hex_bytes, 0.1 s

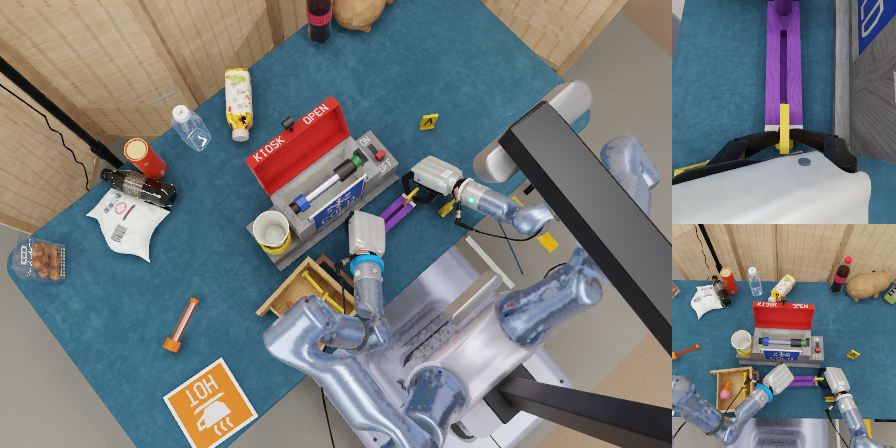R 192 1260 346, -37 86 -35, -68 0 73, 6, tips -2 86 126, 1 117 132, -11 89 83, -29 88 79, -49 93 78. L 75 1239 235, 0 100 1, 15 -1 99, 21, tips 8 72 133, 10 117 139, 16 85 84, 33 86 78, 51 92 73. Camera 1292, 1 98 22, 100 -1 0

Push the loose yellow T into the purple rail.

85C8038387FB7F2800FFF800800800800800800800800800800800800800800800800800800800800800FFF800800800800800800800800800800800800800800800
